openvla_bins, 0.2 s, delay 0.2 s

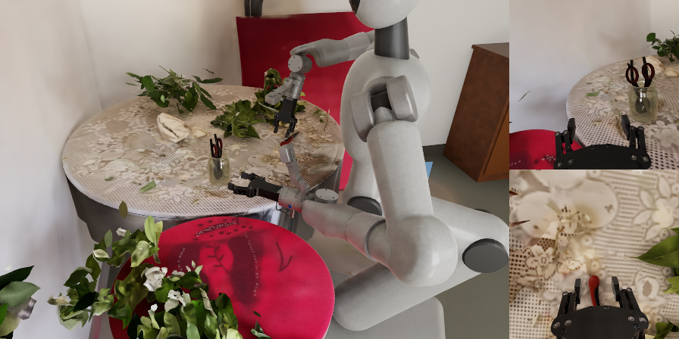R 105 -147 1476, -24 91 34, -79 -39 48, 46. L -44 34 1105, -89 -26 38, 46 -37 81, 70. Camera 732, 0 -85 -53

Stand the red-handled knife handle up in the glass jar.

129 133 134 130 129 125 166 128 128 128 128 128 128 255
